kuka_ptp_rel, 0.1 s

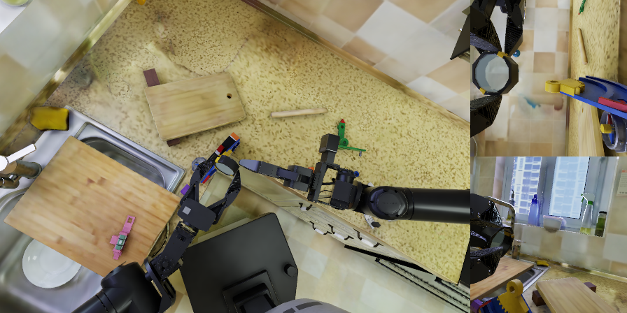R joints -55 -74 94 -131 -138 -14 19, 417 -53 227, 59 80 -8, 8 -15 -99, 28. L joints -72 59 -116 -121 -123 27 -23, 427 -12 213, 62 -78 -9, 78 63 -4, 59. Camera 363 79 799, 13 -20 -97, -36 -92 14

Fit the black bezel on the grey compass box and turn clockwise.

R: PTP_REL {A1 -0.75, A2 1.12, A3 0.12, A4 3.46, A5 3.18, A6 2.13, A7 2.25}
R: GRIP(26.9)
L: PTP_REL {A1 -1.82, A2 0.88, A3 -0.50, A4 -0.69, A5 0.01, A6 -2.86, A7 2.32}
L: GRIP(18.3)
